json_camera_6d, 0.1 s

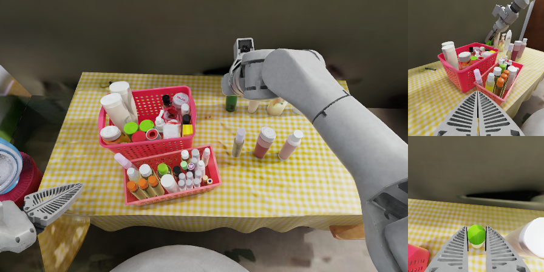R 93 -164 760, -3 -16 99, 100 -6 2, 40. L -299 125 568, 53 -33 78, 78 54 -31, 0. Base. Camera 716, -1 -48 -88
{"right": {"position": [0.093, -0.164, 0.760], "rotation": [-0.059, -0.985, -0.161, 0.998, -0.064, 0.022], "gripper": 0.040}, "left": {"position": [-0.299, 0.125, 0.568], "rotation": [0.320, -0.776, -0.543, 0.783, 0.540, -0.310], "gripper": 0.000}, "base": [0.000, 0.000, 0.000]}

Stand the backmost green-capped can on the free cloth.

{"right": {"position": [0.091, -0.163, 0.758], "rotation": [-0.065, -0.985, -0.159, 0.997, -0.070, 0.024], "gripper": 0.060}, "left": {"position": [-0.299, 0.125, 0.568], "rotation": [0.320, -0.776, -0.543, 0.783, 0.540, -0.310], "gripper": 0.000}, "base": [0.000, 0.000, 0.000]}
